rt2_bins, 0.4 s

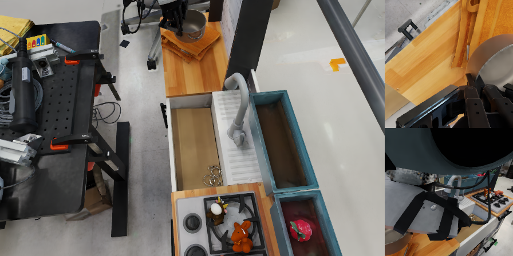R 583 279 124, 16 3 -99, 57 82 12, 7. Camera 589 -370 701, 2 45 -89, 100 -6 -1

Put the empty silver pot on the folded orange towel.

0 129 145 114 128 128 128 255
